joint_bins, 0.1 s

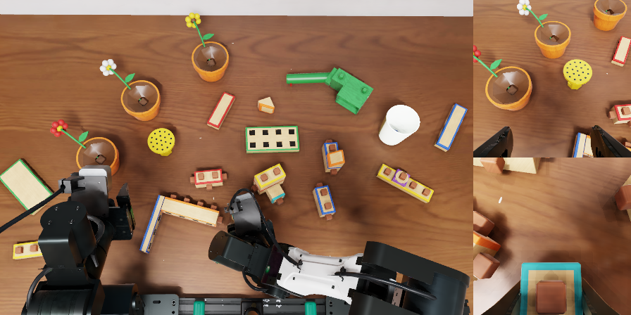R joints 71 97 34 2 29 46, 188 22 17, 59 22 -78, 30 -95 -5, 31. L joints 1 25 37 -48 1 0, 206 254 226, 82 2 -58, 3 -100 0, 51. Camera 24 31 901, 34 0 -94, 0 -100 0

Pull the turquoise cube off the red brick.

128 128 128 128 128 128 146 128 128 128 128 128 128 145
